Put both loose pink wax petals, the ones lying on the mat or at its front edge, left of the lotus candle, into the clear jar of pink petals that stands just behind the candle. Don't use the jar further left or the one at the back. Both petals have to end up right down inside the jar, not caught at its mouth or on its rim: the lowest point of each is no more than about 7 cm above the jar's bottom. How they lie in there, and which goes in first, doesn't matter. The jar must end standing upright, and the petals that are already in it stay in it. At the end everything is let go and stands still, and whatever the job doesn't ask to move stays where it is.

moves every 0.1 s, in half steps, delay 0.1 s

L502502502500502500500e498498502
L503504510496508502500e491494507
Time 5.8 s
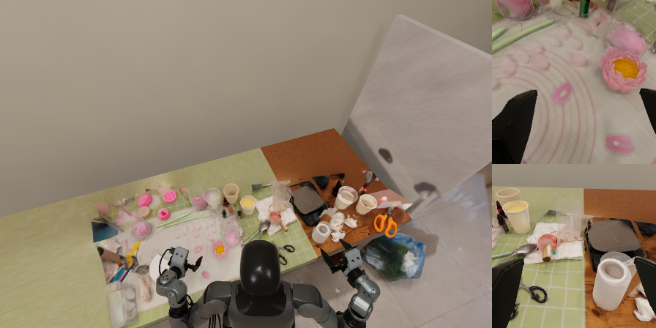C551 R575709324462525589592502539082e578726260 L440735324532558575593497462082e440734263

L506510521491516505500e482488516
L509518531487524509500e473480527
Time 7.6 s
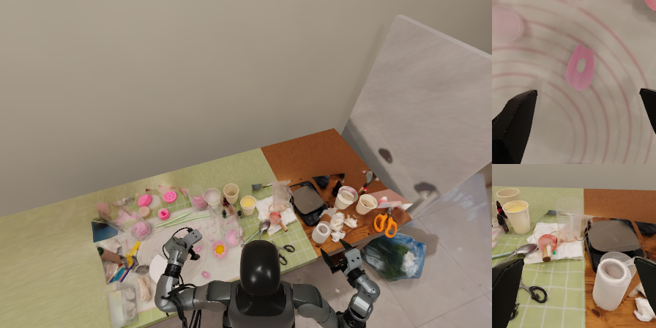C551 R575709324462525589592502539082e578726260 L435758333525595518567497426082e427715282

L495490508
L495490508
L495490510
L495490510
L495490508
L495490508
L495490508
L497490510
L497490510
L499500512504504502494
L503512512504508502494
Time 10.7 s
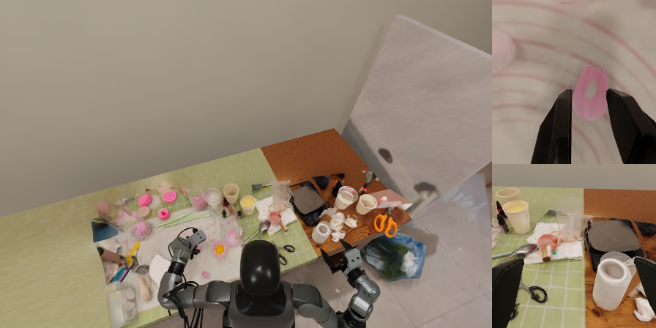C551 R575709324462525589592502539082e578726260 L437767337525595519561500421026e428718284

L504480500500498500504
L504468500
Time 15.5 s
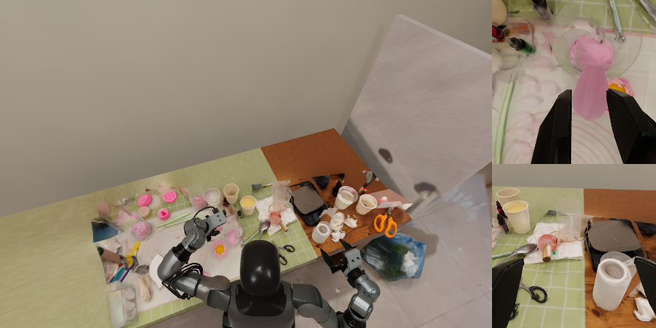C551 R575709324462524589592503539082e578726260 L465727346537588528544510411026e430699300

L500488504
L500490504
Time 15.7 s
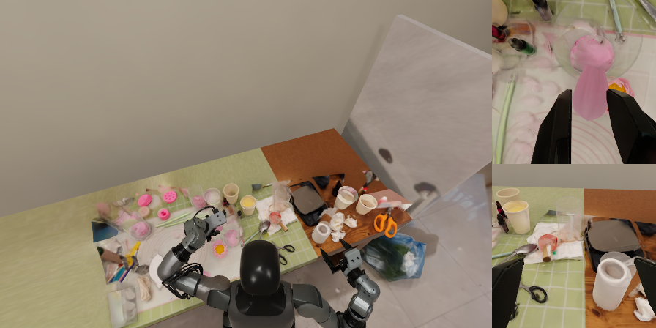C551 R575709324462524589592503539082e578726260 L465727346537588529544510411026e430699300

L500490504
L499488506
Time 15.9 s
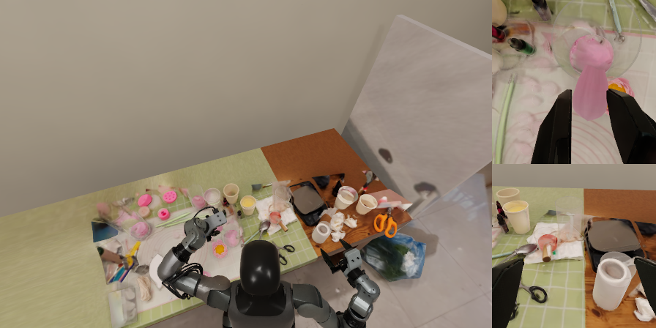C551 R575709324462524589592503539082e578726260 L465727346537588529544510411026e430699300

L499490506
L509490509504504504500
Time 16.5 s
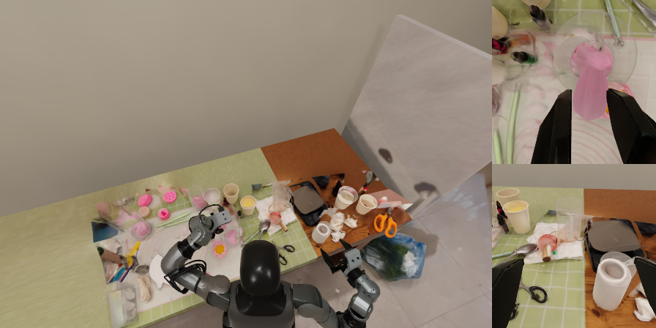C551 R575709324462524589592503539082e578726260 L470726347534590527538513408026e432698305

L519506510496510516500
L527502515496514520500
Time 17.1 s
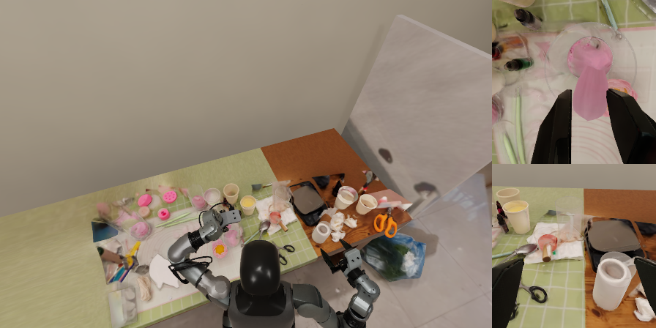C551 R575709324462524589592503539082e578726260 L475729349522596516524511404026e439693314

L511520509494518517500
L507520511496516516500
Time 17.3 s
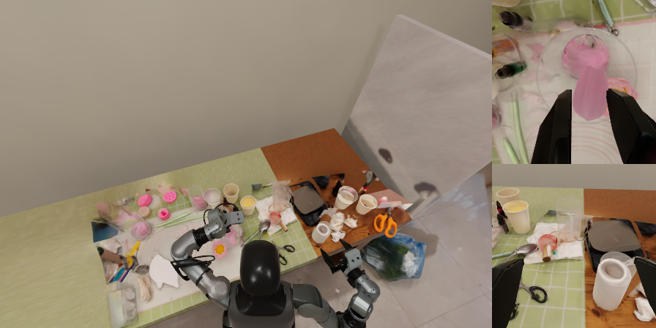C551 R575709324462524589592503539082e578726260 L476732348517598511518508402026e441693316

L503520510497514514500
L505518511497510514500e519484512
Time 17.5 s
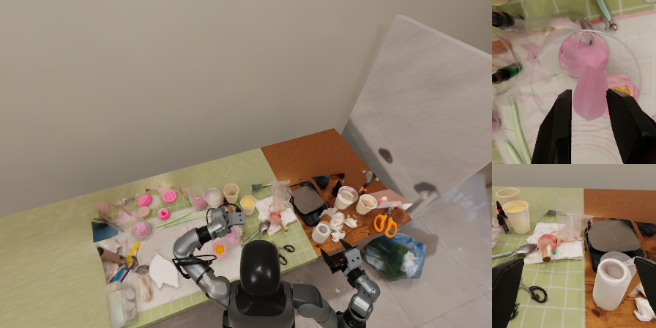C551 R575709324462524589592503539082e578726260 L476734348514599508515506401026e442693317

L505518511497506512500e521484514
L505524507495502512500
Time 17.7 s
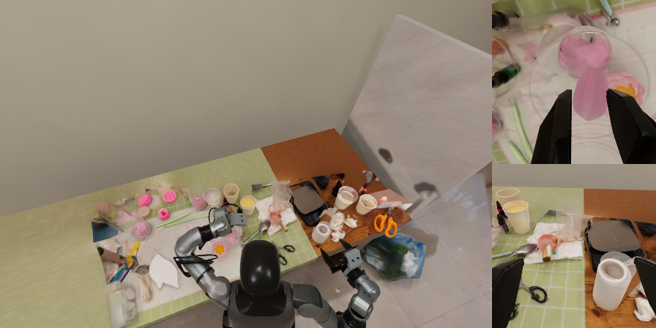C551 R575709324462524589592503539082e578726260 L477736349509599506512505401026e443692318

L503528506493500511500
L505520509495500510500
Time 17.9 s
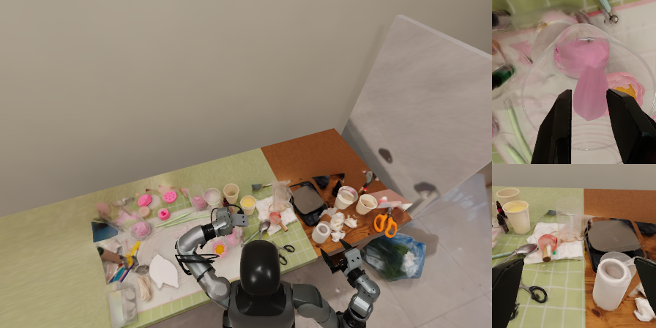C551 R575709324462524589592503539082e578726260 L477740349506600503511502401026e445692320

L501518510499498508500
L501520510501498506500
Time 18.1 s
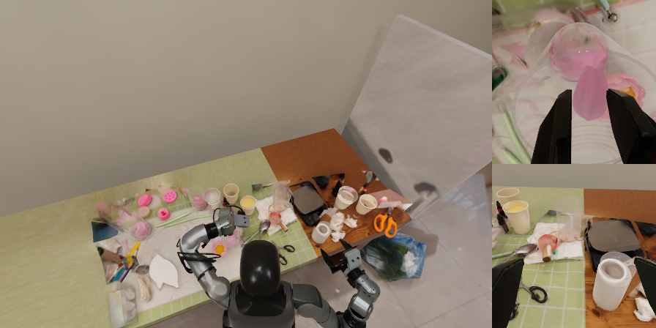C551 R575709324462524589592503539082e578726260 L477742349503600499510499401026e447693321

L501522510502500504500
L503512510
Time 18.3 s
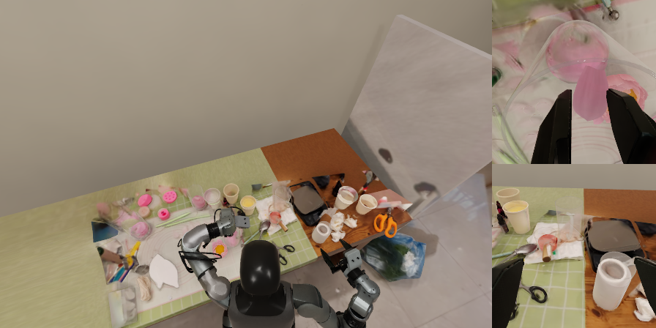C551 R575709324462524589592503539082e578726260 L477745348500600497511497401026e448694322

L503512512
L505516513506502501500
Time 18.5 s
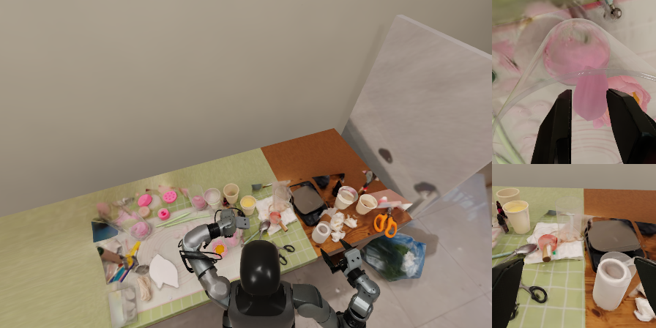C551 R575709324462524589592503539082e578726260 L476748348499600496511496401026e448695323

L507508513506502499500
L507500515508500499500
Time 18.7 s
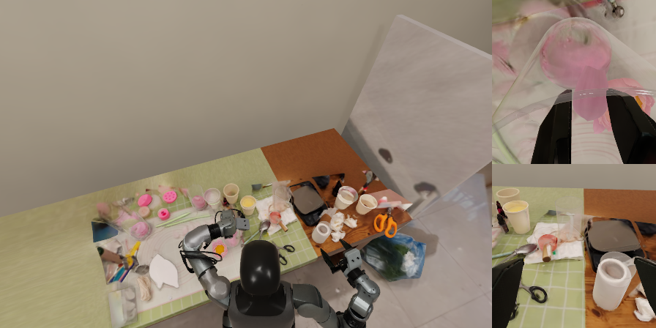C551 R575709324462524589592503539082e578726260 L476751348498600496511496401026e448697323

L507498515508500497500
L507496513508500497514e502490500
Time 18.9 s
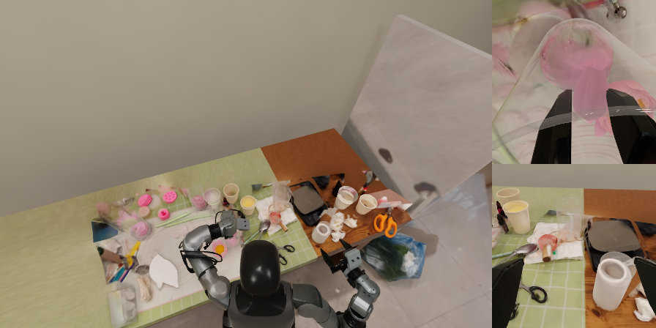C551 R575709324462524589592503539082e578726260 L476751348499600496511496401026e448697323

L507492511506502499507e504488500
L506490505
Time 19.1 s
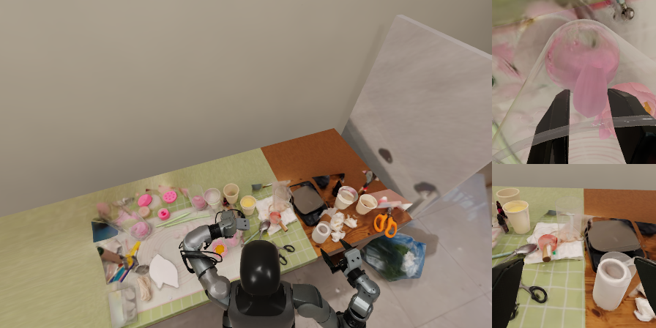C551 R575709324462524589592503539082e578726260 L476752349499600498511498401032e448697323

L505490509
L505490509
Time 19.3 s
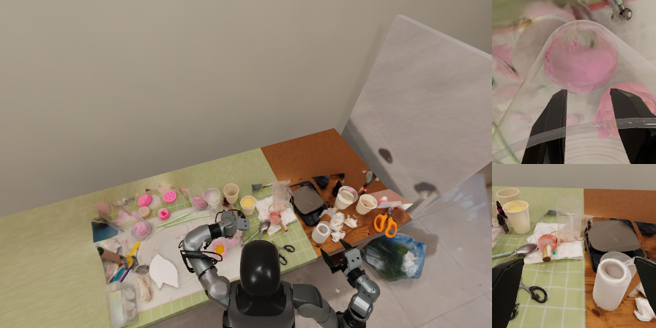C551 R575709324462524589592503539082e578726260 L476752349499600498511498401034e448697323

L505490509
L505490509
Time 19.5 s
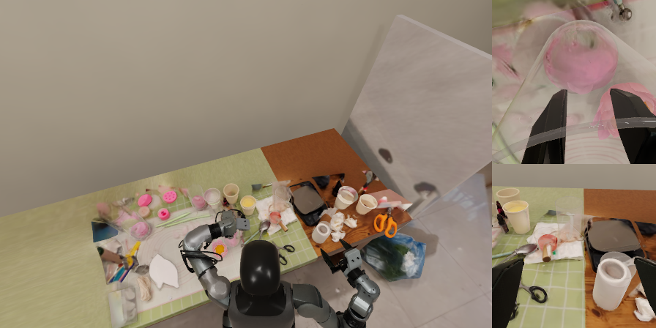C551 R575709324462524589592503539082e578726260 L477752349499600498511498401033e448697323

L503478506
L503466506
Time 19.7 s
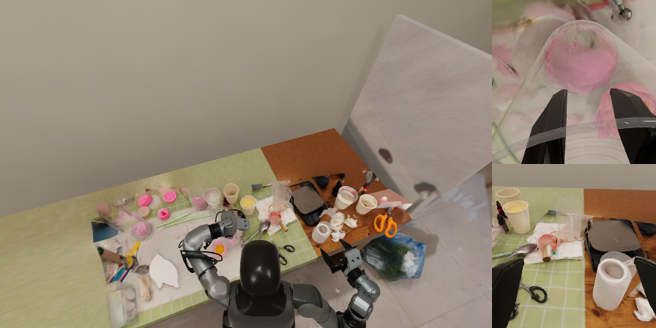C551 R575709324462524589592503539082e578726260 L476752349499600497511498401033e448697323

L503456508
L503460508
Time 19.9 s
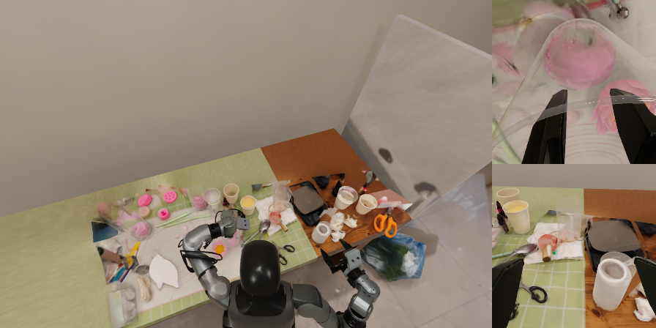C551 R575709324462524589592503539082e578726260 L476749349499600497511497401033e448695323

L503460508509500495500
L505458509511500491500
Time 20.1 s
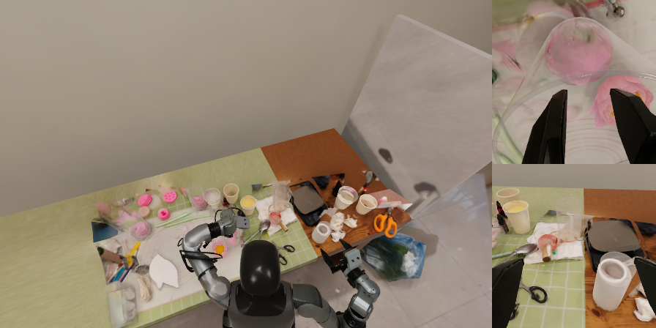C551 R575709324462524589592503539082e578726260 L476747349499600497511497401033e448694323

L507452511513500487500
L509450509513502487500
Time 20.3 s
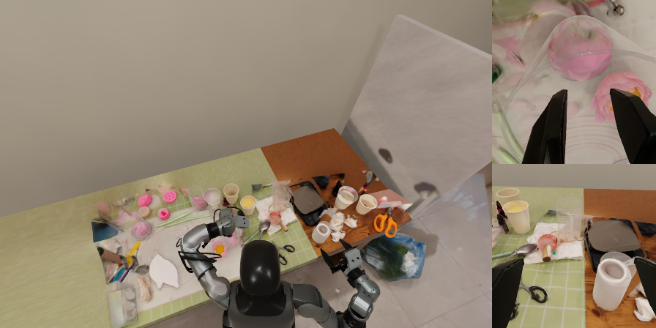C551 R575709324462524589592503539082e578726260 L476745349501600499512499401033e447692321

L509454509513502489500
L509456507515506488500
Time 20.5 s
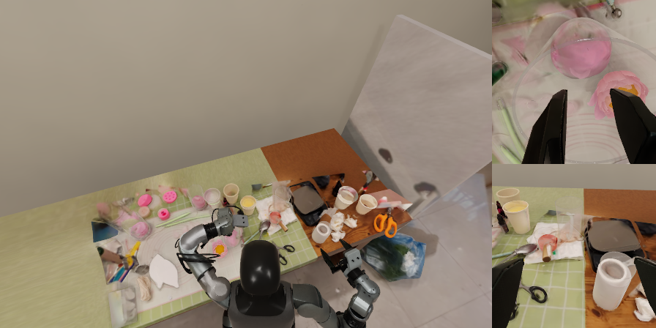C551 R575709324462524589592503539082e578726260 L476741349504600502512502401033e445691320

L508454505518508484500
L508458505516508484500
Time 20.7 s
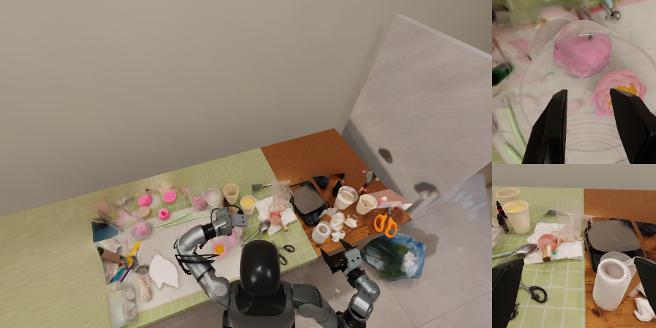C551 R575709324462524589592503539082e578726260 L476739349506600504511503401033e444691319

L510458505518510484500
L510456505518510482500
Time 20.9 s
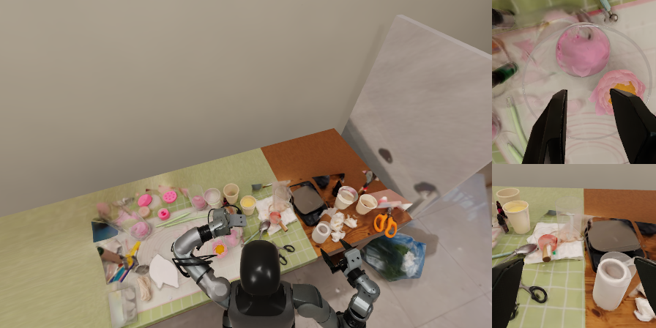C551 R575709324462524589592503539082e578726260 L476736348512599507509506401033e441690316

L508458505518508484500
L506460501515510488513
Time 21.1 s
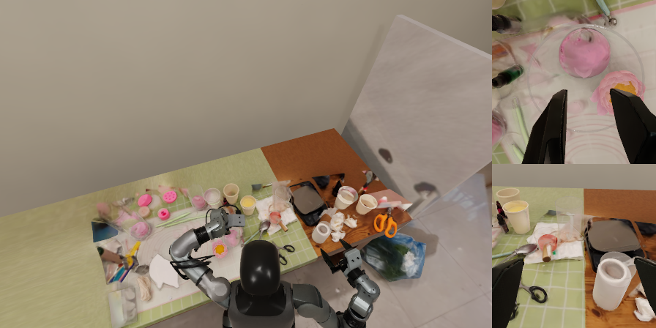C551 R575709324462524589592503539082e578726260 L476733348517598511508510401033e439690314

L502460496515510490513
L499456494515510488508
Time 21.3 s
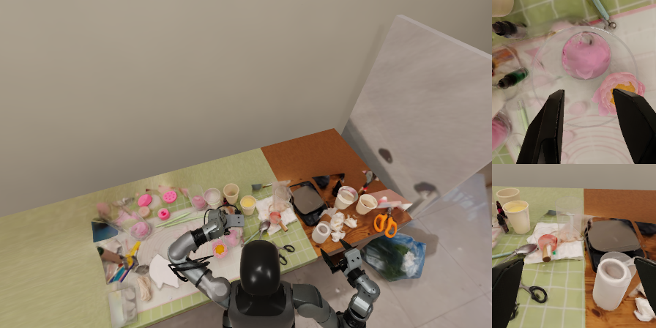C551 R575709324462524589592503539082e578726260 L475732348519597513507512401041e438690312

L501456492515512488500
L501456492515512488500
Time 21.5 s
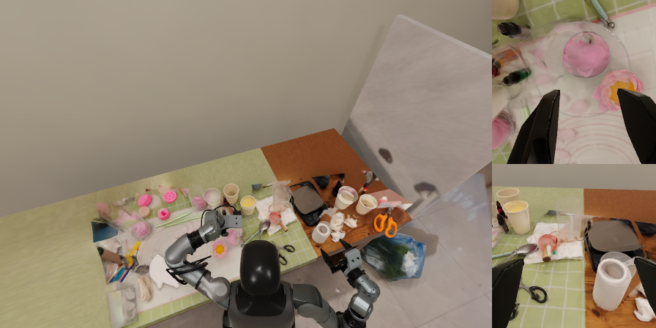C551 R575709324462524589592503539082e578726260 L474729346523596516505515401045e436689308

L501460494515510490500
L499462492515510490500
